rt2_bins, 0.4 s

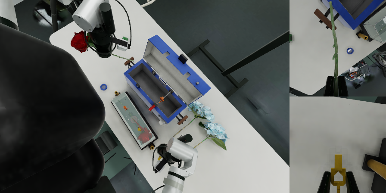R 199 -317 52, -33 -7 -94, -20 98 0, 24. L 256 275 294, -7 1 -100, -64 -76 4, 5. Camera 202 -124 894, 12 18 -98, 82 -58 0

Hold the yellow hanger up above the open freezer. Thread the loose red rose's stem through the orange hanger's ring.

0 128 128 128 128 128 128 255 144 111 117 123 125 101 255
